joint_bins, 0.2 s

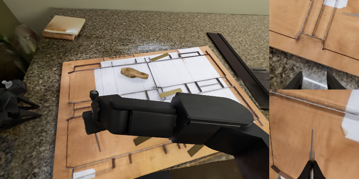R joints -71 -10 83 -74 -110 -57 55, 390 214 52, -13 39 -91, 29 -86 -41, 4. L joints 54 -68 -50 77 81 -57 -65, 437 387 128, 23 -45 -86, -88 -47 1, 33. Camera 284 110 506, 50 -11 -86, -9 -99 8

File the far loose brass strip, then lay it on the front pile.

130 128 129 130 129 130 127 0 128 128 128 128 128 128 128 87
